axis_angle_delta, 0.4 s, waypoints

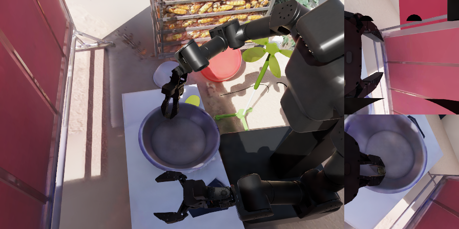R 485 -200 124, 22 31 -93, 81 -58 -1, 31. L 593 246 276, 95 -12 -28, -13 -99 0, 108. Camera 556 480 1081, -8 -58 -81, -99 12 1

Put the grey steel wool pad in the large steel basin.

right position: -1.5 3.8 -2.8; rotation: 0.85 -0.51 -0.13 2.0; gripper: 0.0
